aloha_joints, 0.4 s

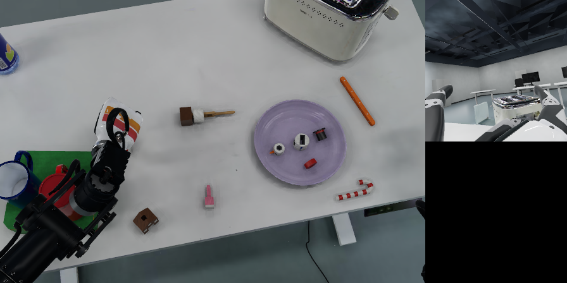R joints 1 -14 102 77 -39 -3 12, 465 -471 249, 78 35 52, 48 -86 -14, 105, tips -6 68 200, -8 195 211, -16 119 145, -37 124 145, -55 128 144. L joints -59 13 -18 -63 130 -24 19, 544 134 59, 17 27 -95, 89 -45 3, 43, tips -16 112 185, -12 183 187, 1 134 131, 21 141 129, 39 150 128. Camera 148 9 948, 37 -7 -93, -18 -98 0
[-1.034, 0.227, -0.306, -1.096, 2.274, -0.419, 0.327, 0.46, -0.016, 0.112, 0.185, -0.012, 0.183, 0.187, 0.001, 0.134, 0.131, 0.021, 0.141, 0.129, 0.039, 0.150, 0.128, 0.026, -0.242, 1.787, 1.348, -0.678, -0.056, 0.212, 1.00, -0.006, 0.068, 0.200, -0.008, 0.195, 0.211, -0.016, 0.119, 0.145, -0.037, 0.124, 0.145, -0.055, 0.128, 0.144]

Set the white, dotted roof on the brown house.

[-1.057, 0.222, -0.239, -1.069, 2.231, -0.383, 0.346, 0.43, -0.016, 0.112, 0.185, -0.012, 0.183, 0.187, 0.001, 0.134, 0.131, 0.021, 0.141, 0.129, 0.039, 0.150, 0.128, 0.026, -0.242, 1.787, 1.348, -0.678, -0.056, 0.212, 1.00, -0.006, 0.068, 0.200, -0.008, 0.195, 0.211, -0.016, 0.119, 0.145, -0.037, 0.124, 0.145, -0.055, 0.128, 0.144]
